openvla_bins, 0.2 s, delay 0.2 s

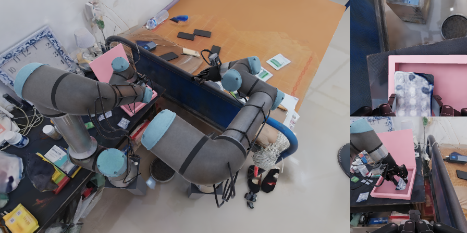R 95 -195 981, -71 3 70, 52 -65 55, 1. L -205 -169 1208, 19 27 95, -68 73 -7, 59. Camera 1042, 2 -47 -88

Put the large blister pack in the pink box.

128 128 128 128 128 128 1 128 128 129 128 128 128 57
